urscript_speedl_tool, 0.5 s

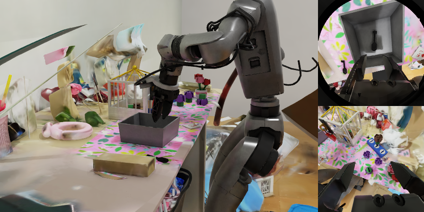R 178 207 1512, -80 60 -8, -9 2 100, 82. L 4 298 1069, -20 97 13, 56 0 83, 38. Camera 368, 0 24 97, 100 0 0

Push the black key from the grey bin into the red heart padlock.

speedl(in_tool([0.000, 0.000, 0.000, 0.00, 0.00, 0.00]), a=5) # right
rq_move(0) # right
speedl(in_tool([-0.001, 0.001, 0.085, -0.02, 0.00, 0.02]), a=5) # left
rq_move(152) # left
